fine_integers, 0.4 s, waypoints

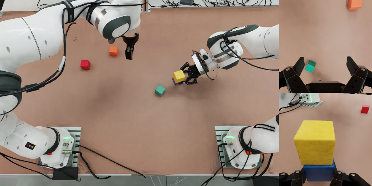R 351 -195 94, -25 80 -55, 96 29 -1, 50. L 431 79 285, 2 2 -100, 99 -17 1, 88. Camera -59 21 1036, 33 3 -94, -1 -100 -3
35075,-19499,9395,-13426,-17982,-7079,4959,43065,7907,28471,-23983,-20170,-416,8780

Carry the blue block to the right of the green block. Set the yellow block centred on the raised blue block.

35929,-19086,2455,-12845,-18050,-7139,896,42092,8724,28760,-24195,-19987,-2,8741
